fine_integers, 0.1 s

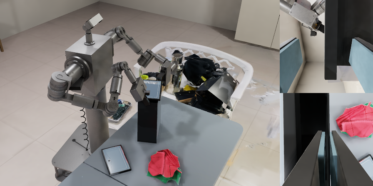R 409 -76 327, 49 5 -87, 17 -99 4, 4. L 411 173 342, -14 -99 1, -1 -1 -100, 54. Camera 878 -1468 1406, -29 77 -56, 94 35 0
40904,-7600,32662,-30194,-2668,-7933,363,41058,17279,34243,-1355,-21355,21555,5361

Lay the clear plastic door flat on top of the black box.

40928,-7717,32638,-30198,-2683,-7933,1720,41002,18058,34256,-1361,-21358,21557,5477
